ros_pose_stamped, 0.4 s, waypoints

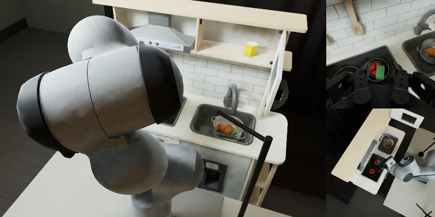R 390 141 213, 67 -27 -69, -38 -92 -1, 41. Camera -378 -174 822, 71 26 -66, 35 -94 0
pose: {position: {x: 0.3901, y: 0.1413, z: 0.2125}, orientation: {x: 0.902, y: -0.181, z: 0.385, w: 0.070}}
gripper: {position: 0.0411}

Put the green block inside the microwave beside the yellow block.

pose: {position: {x: 0.3902, y: 0.1559, z: 0.1245}, orientation: {x: 0.897, y: -0.204, z: 0.380, w: 0.091}}
gripper: {position: 0.0641}
